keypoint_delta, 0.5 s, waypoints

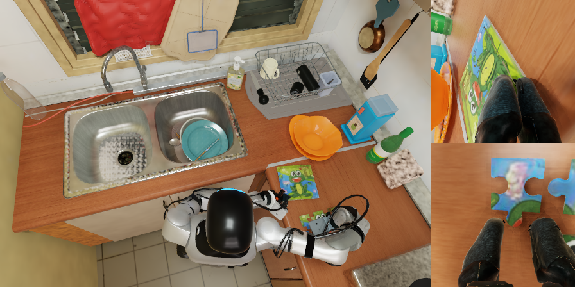R 415 992 146, -19 96 -20, -23 15 96, 22. L 309 997 283, 89 43 16, -32 83 -45, 0. Camera 1010, 2 88 47, 100 -2 0

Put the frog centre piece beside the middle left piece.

R499477517490501508502500501 L491514505486521503489522504
